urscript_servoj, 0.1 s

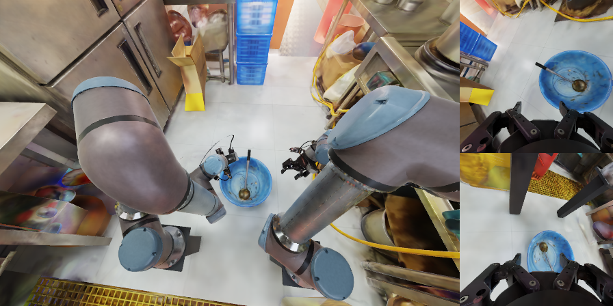R joints 61 -65 124 -121 -77 -26, 395 -280 398, -29 41 -86, 16 91 38, 88. L joints 38 -64 145 -192 -68 -161, 445 85 428, 50 -2 -87, -79 -41 -45, 87. Camera 57 -10 1208, 49 8 -87, 10 -99 -4
servoj([1.0667, -1.1303, 2.1709, -2.1139, -1.3482, -0.4522]) # right
rq_move(0) # right
servoj([0.6567, -1.1125, 2.5362, -3.3580, -1.1805, -2.8158]) # left
rq_move(0) # left

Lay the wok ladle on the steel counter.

servoj([1.0720, -1.0644, 2.1466, -2.1218, -1.3440, -0.4483]) # right
servoj([0.6435, -1.0310, 2.5100, -3.4060, -1.1756, -2.9096]) # left
